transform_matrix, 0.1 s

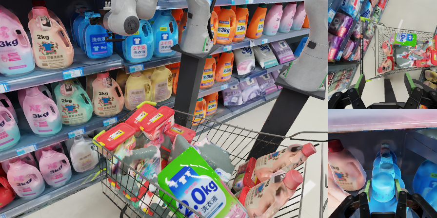R 316 -678 1145, -32 -93 -18, -95 32 0, 53. L 349 342 1405, 48 0 -88, 2 -100 2, 88. Camera 1058 193 1454, -68 -40 -61, -56 83 8
right matrix: -0.057 -0.947 -0.315 0.316 -0.170 0.320 -0.932 -0.678 0.984 0.001 -0.179 1.145; gripper: 0.053
left matrix: 0.877 0.025 0.480 0.349 0.030 -1.000 -0.004 0.342 0.479 0.017 -0.877 1.405; gripper: 0.088

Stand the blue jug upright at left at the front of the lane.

right matrix: -0.048 -0.945 -0.324 0.311 -0.144 0.327 -0.934 -0.681 0.988 0.002 -0.152 1.147; gripper: 0.013
